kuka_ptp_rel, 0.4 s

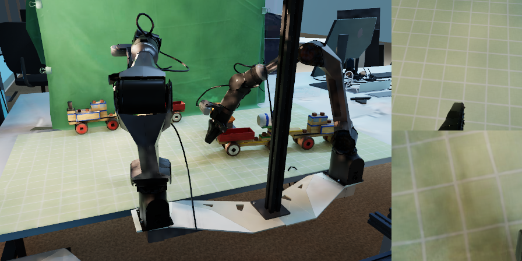R joints 41 108 -70 33 37 -64, 282 35 63, 7 48 -87, 99 -15 0, 0. L joints -13 48 -53 17 56 -21, 244 299 268, 72 9 -69, 9 -100 -4, 72. Camera -689 424 499, 88 -31 -36, -33 -94 0

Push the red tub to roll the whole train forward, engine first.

R: PTP_REL {A1 -2.00, A2 -2.29, A3 3.49, A4 1.63, A5 -0.07, A6 -3.44}
L: GRIP(73.3)
